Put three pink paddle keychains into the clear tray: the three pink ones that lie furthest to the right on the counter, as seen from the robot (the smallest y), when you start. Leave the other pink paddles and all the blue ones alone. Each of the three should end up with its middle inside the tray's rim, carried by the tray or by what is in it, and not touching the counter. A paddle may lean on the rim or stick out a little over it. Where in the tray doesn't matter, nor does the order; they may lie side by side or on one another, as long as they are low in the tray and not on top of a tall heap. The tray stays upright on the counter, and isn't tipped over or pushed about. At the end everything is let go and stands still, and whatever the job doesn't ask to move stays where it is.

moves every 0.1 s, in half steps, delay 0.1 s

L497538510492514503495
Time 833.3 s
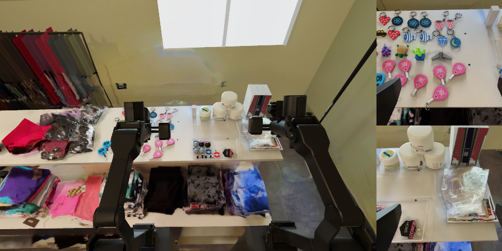C548 R571635372500563577600503498087 L456638373498567574600503500087

L494578519485526506495
L494610526480538507492
L494616529479540508492
L492618530477540506492
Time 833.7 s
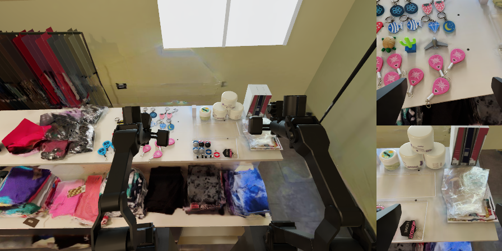C548 R571635372500563577600503498087 L455654377510574566598504481072

L494618529477542509492
L491620529477542509492
L492618530479542508500
L494606529480538507500
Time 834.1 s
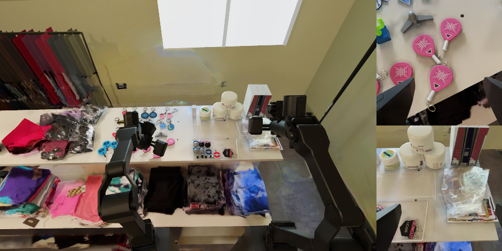C548 R571635372500563577600503498087 L454679382523585548588504453062

L493594525483534507500
L496552515491520504500
L499518506497506502500
hold
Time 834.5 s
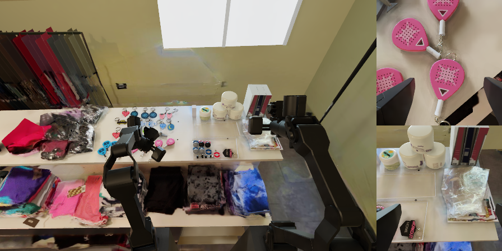C548 R571635372500563577600503498087 L453694385528589535577501436062

hold
hold
hold
L504516505
L507532510
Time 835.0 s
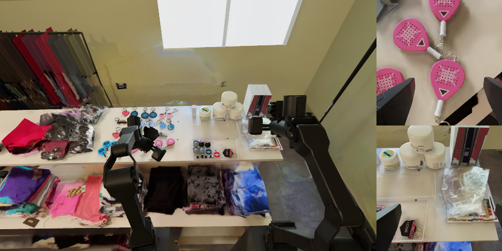C548 R571635372500563577600503498087 L453694385528589535578501437062

L507544507502502499500
L504544505
L501536502
L501526502
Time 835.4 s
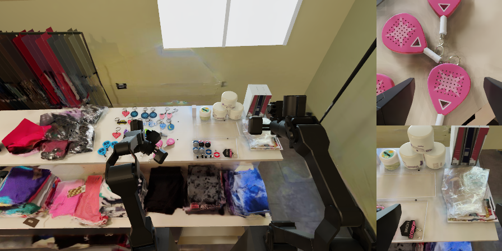C548 R571635372500563577600503498087 L454702386528589536577501436062

L502514499501500502495
L500506500501500502495
L500504497498500501492
L500500500500500500492
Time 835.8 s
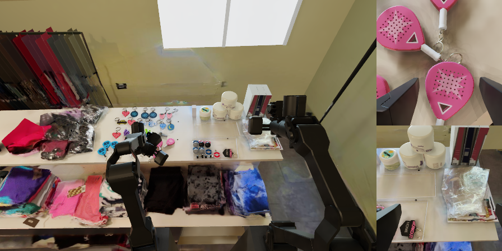C548 R571635372500563577600503498087 L454704386528589536577502436053

L503500500500500500492
L499502498500500500492
L500500500500500500492
L500500500500500500492
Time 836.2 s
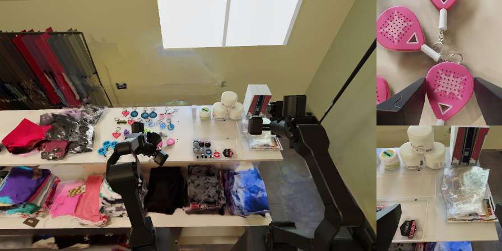C548 R571635372500563577600503498087 L454704386528589536577502436041

L500500500500500500495
L500500500500500500495
L508470501500500500506
L516440501
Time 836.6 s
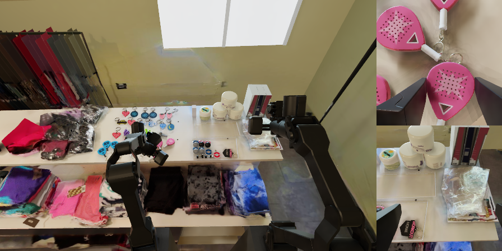C548 R571635372500563577600503498087 L454704386528589536577502436040

L550430508
L581438510499498498500
L609466510
L614488511
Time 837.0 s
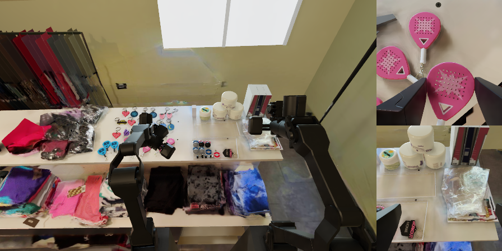C548 R571635372500563577600503498087 L466692388528589536577501437040

L617500512
L617500512502498499500
L617500512
L618498513
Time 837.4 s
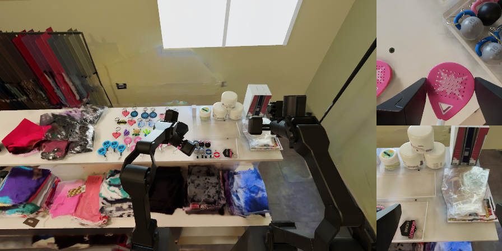C548 R571635372500563577600503498087 L490691390527589536578502437040

L618498513
L617500512499498498500
L617500512
L617498512
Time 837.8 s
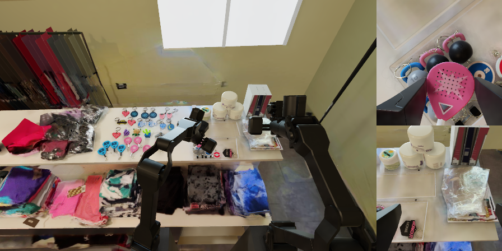C548 R571635372500563577600503498087 L513692392527589536578502438040

L617502512
L615508513500496500500
L604514511
L590514509
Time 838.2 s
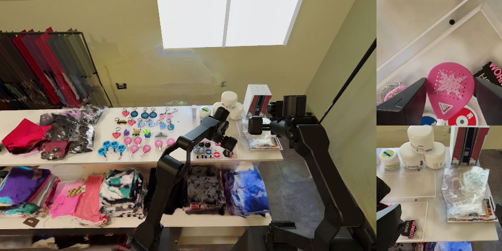C548 R571635372500563577600503498087 L537693394526589536579502439040

L549510507
L512504503
L497500502
hold
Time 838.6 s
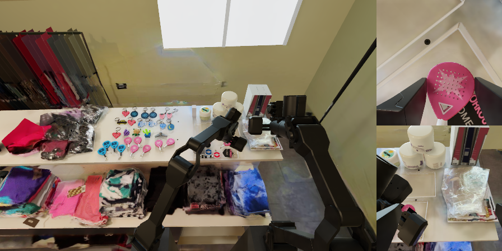C548 R571635372500563577600503498087 L545695395526590536579502439040

hold
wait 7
L506512508
L512528516
L511536515
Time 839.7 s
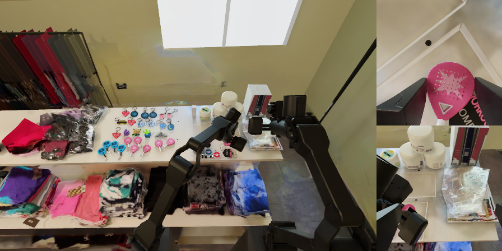C548 R571635372500563577600503498087 L546697396526590536579502439040

L507542510
L504534505
L500524500
L502510499499500498514
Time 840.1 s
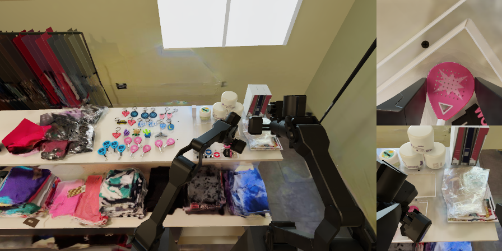C548 R571635372500563577600503498087 L547704398526590536579502439040

L502504499500500500513
L499504498500500500508
L499504498
hold
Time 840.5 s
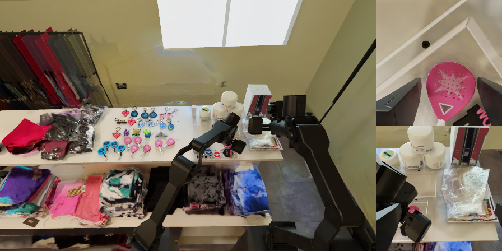C548 R571635372500563577600503498087 L547704398526589537579502439051

hold
hold
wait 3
L491468494
L483436490
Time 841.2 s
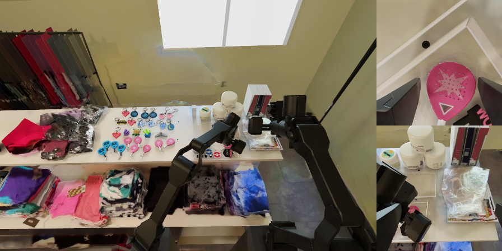C548 R571635372500563577600503498087 L547704398526589537579502439051

L448428493500496500507
L417436501502492499507
L393470508500490500500
L386490513500490500500
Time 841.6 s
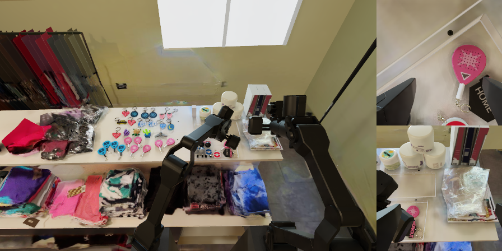C548 R571635372500563577600503498087 L535693397524590537582502442059

L386498513500490500500
L385498514502490499500
L386496513502492499500
L385496514503492500500
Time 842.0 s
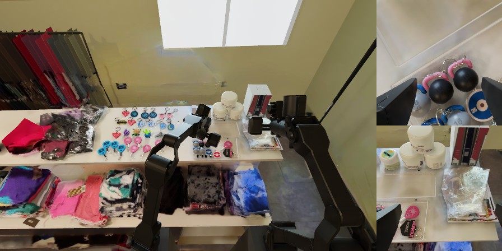C548 R571635372500563577600503498087 L512692400522590538585501448058

L387498515501490502500
L385500514500490500500
L386502513502492499500
L385506511502492499500
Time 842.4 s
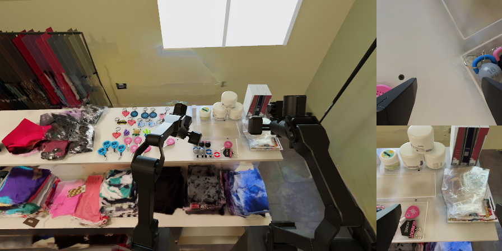C548 R571635372500563577600503498087 L489692402519590540589501454058

L397510510503492500500
L407510508501492502500
L450506506
L484500504
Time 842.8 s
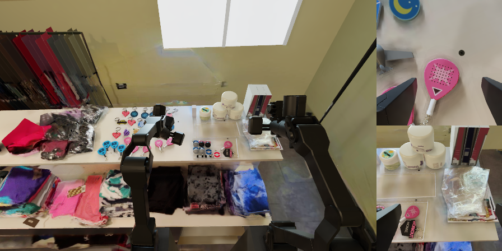C548 R571635372500563577600503498087 L469695404517590541591502459058

L506496501
L501494502
L498494501
hold
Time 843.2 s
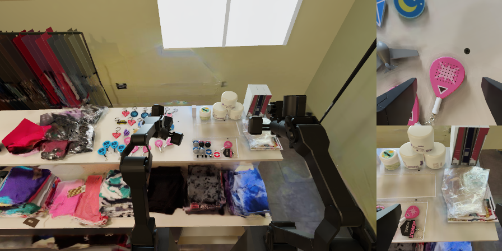C548 R571635372500563577600503498087 L468695404517590541591502459058

hold
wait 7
L504516509
L507530517
L508540514
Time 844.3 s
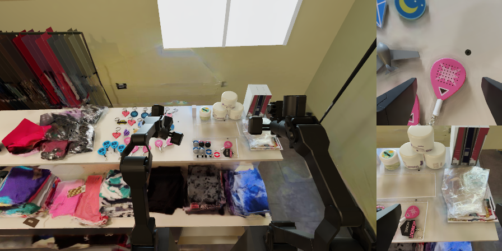C548 R571635372500563577600503498087 L469696405517589542591502459058

L504544509
L501536504
L500528500
L500512500500500500495
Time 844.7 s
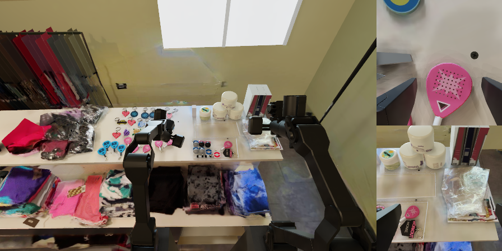C548 R571635372500563577600503498087 L470703407517589541591502459058

L500508500500500500495
L500502500500500500492
L500502500500500500492
L500500500500500500495
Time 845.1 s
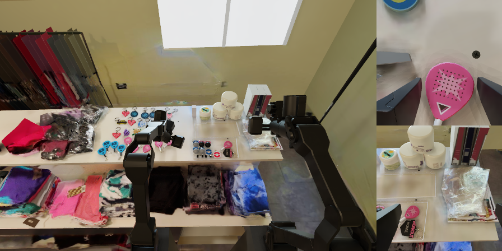C548 R571635372500563577600503498087 L470704407517589542591502459046

L500500500500500500492
L500500500500500500495
L500502500500500500492
L500500500500500500492
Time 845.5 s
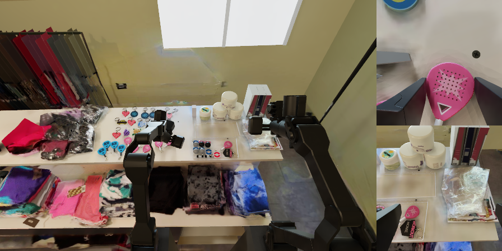C548 R571635372500563577600503498087 L470704407517589542591502459040

L500502500500500500495
L503500500500500500492
L500500500500500500495
L506472495500500500495
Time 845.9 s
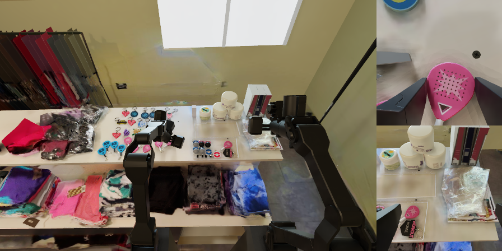C548 R571635372500563577600503498087 L470704407517589542591502459039

L510442490500498500495
L545430487500490500506
L574436483502484499500
L600462485500482497500
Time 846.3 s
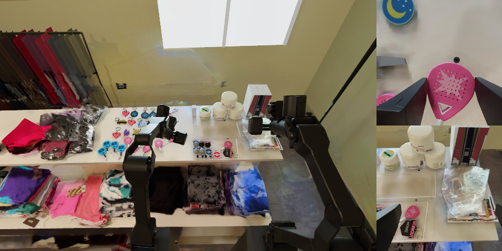C548 R571635372500563577600503498087 L476695405515589542593502462039

L608486486499484498500
L614496487500482500500
L614500484500482500500
L614498487502482499500
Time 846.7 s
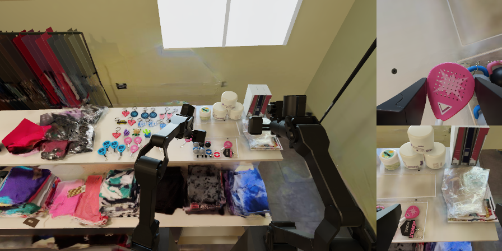C548 R571635372500563577600503498087 L498692402510590543596502473039

L611498487500484497500
L613502485500482497500
L614506484499482498500
L598512486500484500500
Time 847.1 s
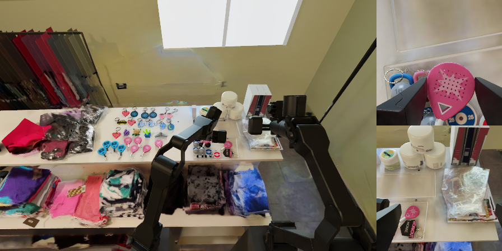C548 R571635372500563577600503498087 L520692399505589545599502485039

L587512487500488500500
L545508494500492500500
L513500498
L498498504
